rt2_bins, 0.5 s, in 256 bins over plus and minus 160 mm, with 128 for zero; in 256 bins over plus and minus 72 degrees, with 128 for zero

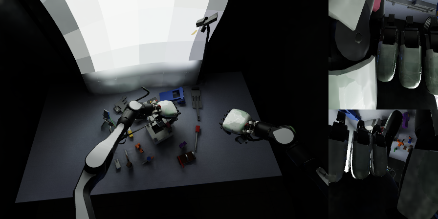R 354 -314 195, -40 39 -83, -81 -57 13, 24, tips 51 99 65, 57 53 70, 21 75 0, 32 74 -16, 44 72 -32. L 490 -48 61, -62 -24 -75, 40 -92 -3, 12, tips 37 -90 65, 39 -56 72, 16 -76 5, 30 -74 -7, 46 -73 -20. Camera 135 9 953, 45 -5 -89, -11 -99 0

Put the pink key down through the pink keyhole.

0 128 128 128 128 128 128 176 128 128 128 128 128 128 128 128 128 128 128 128 128 128 128 129 129 121 126 129 128 255 128 128 128 128 128 128 128 128 128 128 128 128 128 128 128
